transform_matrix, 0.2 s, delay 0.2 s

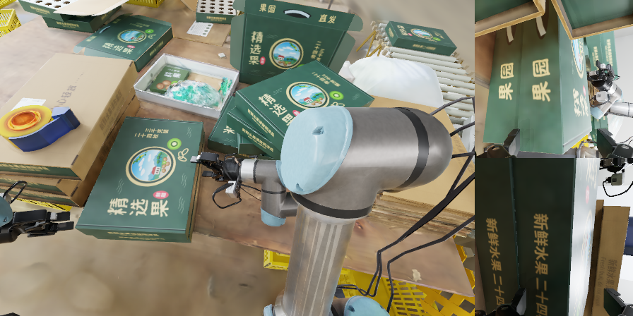R 498 23 129, 41 84 -35, 5 36 93, 88. L 353 376 131, 13 -93 -35, -8 -37 93, 87. Camera 77 3 767, 56 -16 -81, -16 -98 8
right matrix: -0.912 0.051 0.408 0.498 0.398 0.359 0.844 0.023 -0.104 0.932 -0.348 0.129; gripper: 0.088
left matrix: 0.988 -0.081 0.133 0.353 0.094 -0.366 -0.926 0.376 0.124 0.927 -0.354 0.131; gripper: 0.087

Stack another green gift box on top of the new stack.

right matrix: -0.909 0.054 0.414 0.492 0.405 0.359 0.841 -0.004 -0.103 0.932 -0.348 0.137; gripper: 0.087
left matrix: 0.988 -0.081 0.132 0.359 0.094 -0.367 -0.925 0.375 0.123 0.927 -0.355 0.147; gripper: 0.088
